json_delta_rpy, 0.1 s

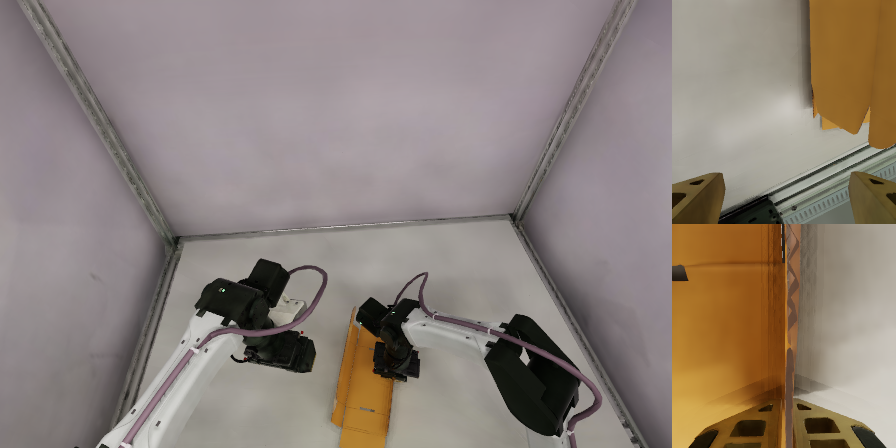R 252 -66 19, -10 1 -100, -28 -96 2, 1. L 232 155 207, -1 -28 -96, -33 -91 27, 59. Camera -41 63 884, 68 -2 -73, -7 -100 -3

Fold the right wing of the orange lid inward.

{"right": {"position": {"x": -0.5, "y": 0.3, "z": 0.9}, "rotation": {"roll": -0.2, "pitch": -0.1, "yaw": -0.5}, "grip": 0.00}, "left": {"position": {"x": 4.3, "y": 6.7, "z": -4.9}, "rotation": {"roll": -2.0, "pitch": -3.1, "yaw": -1.6}}}
